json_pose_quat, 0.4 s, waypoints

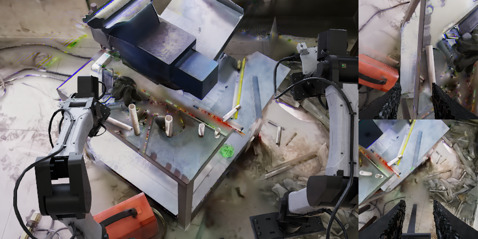R 272 -329 303, 46 0 -89, -2 -100 -1, 38. L 391 246 111, 42 3 -91, 68 -67 29, 41. Camera -249 88 1106, 51 -9 -85, -17 -98 0
{"right": {"position": [0.272, -0.329, 0.303], "rotation": [0.001, -0.972, 0.009, -0.237], "gripper": 0.038}, "left": {"position": [0.391, 0.246, 0.111], "rotation": [0.072, 0.891, 0.400, 0.202], "gripper": 0.041}}

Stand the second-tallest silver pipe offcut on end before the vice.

{"right": {"position": [0.272, -0.328, 0.303]}, "left": {"position": [0.424, 0.206, 0.099], "rotation": [0.065, 0.888, 0.456, -0.020], "gripper": 0.042}}
